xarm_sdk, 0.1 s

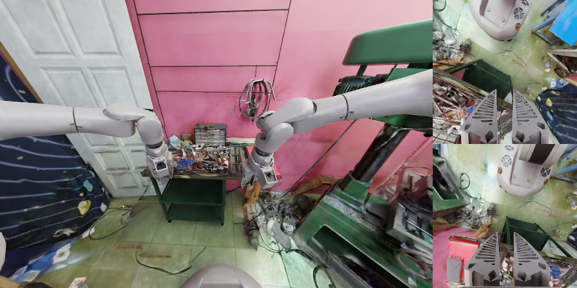R 451 -120 190, 25 5 -97, -21 98 0, 39. L 492 290 190, 22 13 -97, -50 86 0, 42. Base. Camera 46 24 649, 86 1 -50, 1 -100 0
right.set_servo_cartesian([451.4, -120.4, 190.4, -179.9, 15.1, -167.8])
right.set_gripper_position(279)
left.set_servo_cartesian([491.9, 289.6, 190.3, 179.9, 15.1, -149.9])
left.set_gripper_position(294)
base.move(0.0, 0.0, 0.0)

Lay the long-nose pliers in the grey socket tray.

right.set_servo_cartesian([451.4, -120.4, 190.4, -179.9, 15.0, -167.8])
right.set_gripper_position(285)
left.set_servo_cartesian([491.9, 289.5, 190.3, 179.9, 15.0, -149.9])
left.set_gripper_position(293)
base.move(9.9, -1.2, 0.0)
